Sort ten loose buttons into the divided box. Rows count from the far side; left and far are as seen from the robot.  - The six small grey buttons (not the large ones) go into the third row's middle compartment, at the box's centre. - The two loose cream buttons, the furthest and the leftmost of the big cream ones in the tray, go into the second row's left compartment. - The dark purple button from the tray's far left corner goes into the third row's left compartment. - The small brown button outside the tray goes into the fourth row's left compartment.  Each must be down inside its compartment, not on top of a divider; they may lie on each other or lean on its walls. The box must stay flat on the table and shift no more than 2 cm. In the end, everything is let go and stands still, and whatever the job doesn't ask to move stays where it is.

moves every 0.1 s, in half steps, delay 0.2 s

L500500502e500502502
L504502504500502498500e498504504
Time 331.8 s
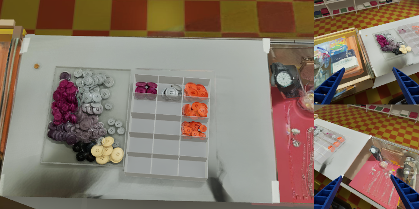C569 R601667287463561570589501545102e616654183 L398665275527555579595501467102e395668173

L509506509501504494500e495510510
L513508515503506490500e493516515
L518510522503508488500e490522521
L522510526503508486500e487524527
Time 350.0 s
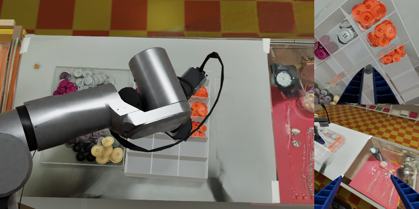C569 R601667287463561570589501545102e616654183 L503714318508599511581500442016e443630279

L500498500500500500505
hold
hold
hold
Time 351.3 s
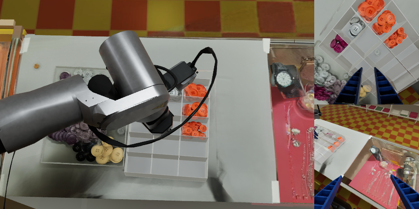C569 R601667287463561570589501545102e616654183 L492704319509599509565501424025e434627276

L420516515498552504500
L426528513498546502500
L455542506498530502500e482508496
L480548504498514502500e498504500
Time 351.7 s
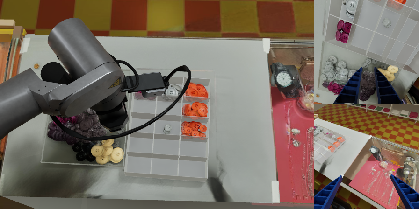C569 R601667287463561570589501545102e616654183 L474705322509600503526501403025e423630274

L494538499500508502500
L498526500
L498514500
L498508500
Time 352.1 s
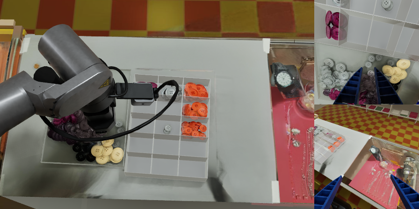C569 R601667287463561570589501545102e616654183 L470713322509600502515500401025e421632274

hold
hold
hold
hold
hold
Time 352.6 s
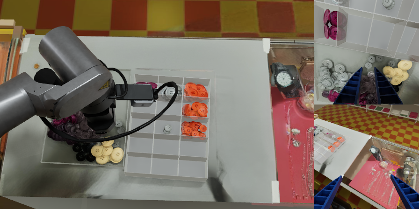C569 R601667287463561570589501545102e616654183 L470714322508600502515500401025e421633274

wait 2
L500512500
L500526498
L500528498
L500522498
L502514500
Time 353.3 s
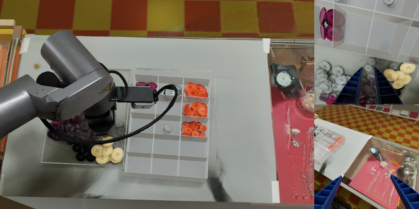C569 R601667287463561570589501545102e616654183 L470717322508600502515501401025e421634274

L500510500
L500504500500500500485
L500504500498500500485e506494501
L500504500498500500491
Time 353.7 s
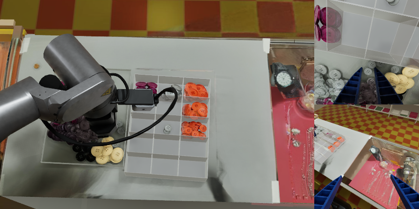C569 R601667287463561570589501545102e616654183 L470720322508600502515501401021e421635275

L498504500500500500493
L498504500500500500493
L498504498500500500493
L498504498
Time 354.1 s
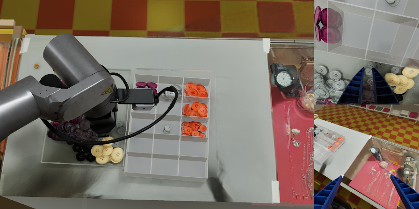C569 R601667287463561570589501545102e616654183 L471720322509600502515500401017e422634275

L498504498
L498504498
L498504498
L498504498
L498504498
L498504498
L498504498
L498504498
L498504498
L498504498
L498504498
L498504498
L498488498
L498472498
L506436499500478500490
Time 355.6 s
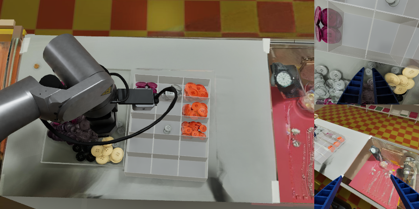C569 R601667287463561570589501545102e616654183 L470720322509600502515500401016e422633274

L516408502502458498490
L550426499504444496490
L577458491505436494490
L596484481504436496490
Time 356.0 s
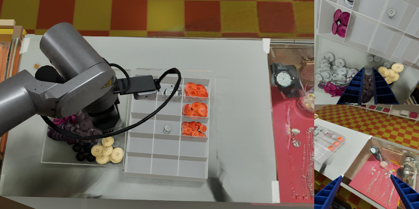C569 R601667287463561570589501545102e616654183 L473708322509600503537500407016e424628273

L598492483504436496490
L596506483502454498490e567502518
L590516486502472500490e566518522
L563534492500488498490
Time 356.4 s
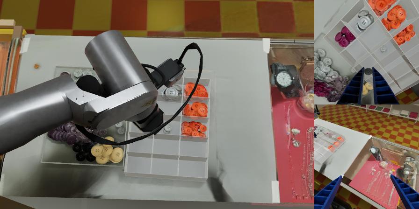C569 R601667287463561570589501545102e616654183 L492704319509599511576500435017e434623274

L534544499
L510538503
L504526500
L500512502e499518508
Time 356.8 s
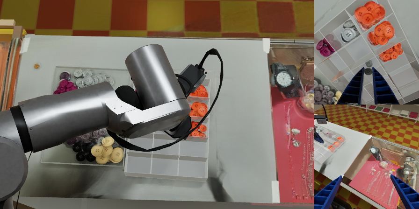C569 R601667287463561570589501545102e616654183 L503711318508599512582500442017e443627278

L500504500e497514506
hold
hold
hold
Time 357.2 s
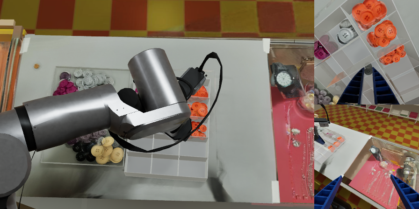C569 R601667287463561570589501545102e616654183 L503714318508599512582500442017e443630279

hold
L500498500500500500514
L500498500500500500508
L500500502500500500505
hold
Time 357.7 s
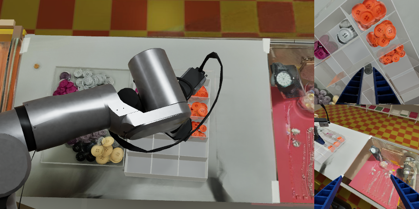C569 R601667287463561570589501545102e616654183 L503714318508599512581500442022e443629279

hold
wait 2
L498486498
L496470496
L480454500500520500500
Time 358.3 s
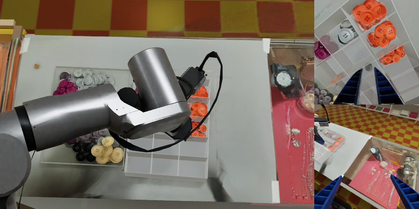C569 R601667287463561570589501545102e616654183 L503713318508599511582500442025e442629279

L462448500500538502500
L453464506500550502500
L453484506500562502500
L453500508498564502500
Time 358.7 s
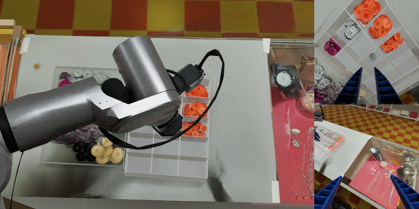C569 R601667287463561570589501545102e616654183 L498705318509599510568501427025e438627277

L455500508498564502500
L457500508500564500500
L459500508500564500500
L457502508500564502500e486500495
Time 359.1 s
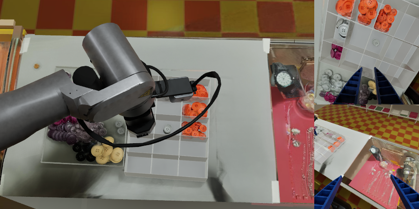C569 R601667287463561570589501545102e616654183 L488704319511599504524501403025e431629276

L457502508500564502500e492494495
L455510510500562504500
L455522508500564504500
L469540505498554502500
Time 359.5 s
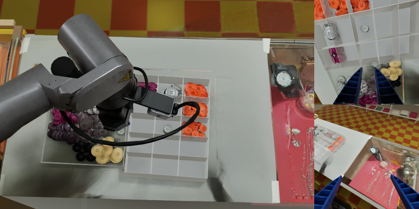C569 R601667287463561570589501545102e616654183 L480704320510599499474501404025e427631276

L484548502498540502500e504508504
L494540499500520500500e508496501
L496526502
L498510500
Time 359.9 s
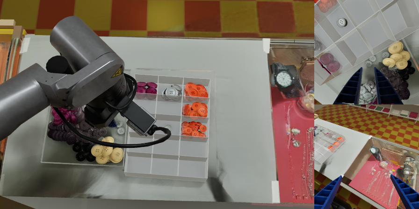C569 R601667287463561570589501545102e616654183 L475712321508600495441500419025e426634277

L500504500
hold
hold
hold
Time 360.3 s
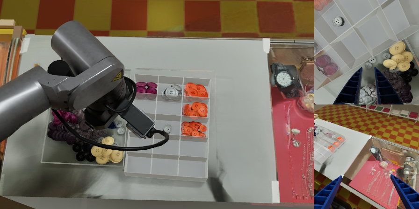C569 R601667287463561570589501545102e616654183 L474714321507600495441500419025e426633276

L500514500
L500528500
L498530496
L500524496
L500516498e508496501
L500510498e508494501
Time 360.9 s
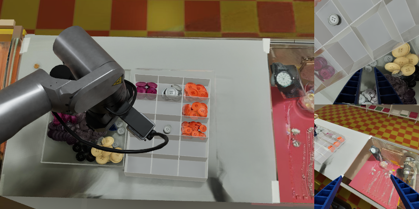C569 R601667287463561570589501545102e616654183 L474718321508600495441501419025e426635277

L500504500500502502484
L500504498500502502484
L500504498500500502492
L498504498500500500493
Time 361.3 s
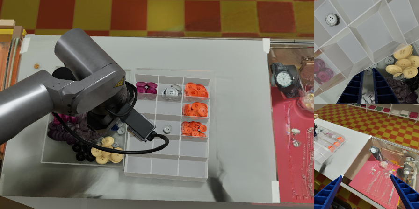C569 R601667287463561570589501545102e616654183 L475720321507600495441501419017e427634277

L498504498498500500493
L498504498498500500493
hold
hold
